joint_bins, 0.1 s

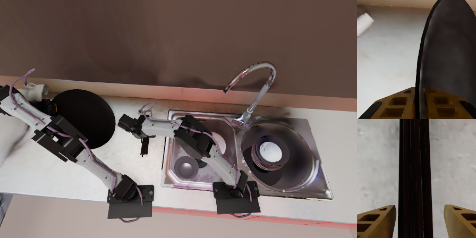R joints 61 136 105 -45 29 61, 313 173 224, 53 -4 -85, -6 -100 1, 46. L joints 56 123 124 -75 32 52, 335 568 411, 58 -10 -81, -5 -100 8, 6. Camera -163 36 1095, 52 -3 -85, -4 -100 1

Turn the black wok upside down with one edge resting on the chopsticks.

128 125 134 117 128 129 128 126 121 123 133 122 128 0
